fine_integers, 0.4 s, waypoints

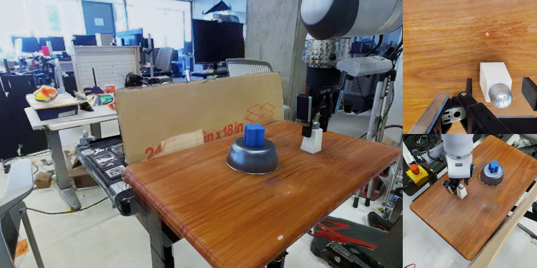R 549 -134 51, -1 -1 -100, 5 100 -1, 64. Camera 265 417 245, 76 -56 -34, -59 -81 0
54929,-13424,5129,-838,-31328,91,6353

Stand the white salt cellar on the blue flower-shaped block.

55296,-13447,3922,-758,-31434,25,6342
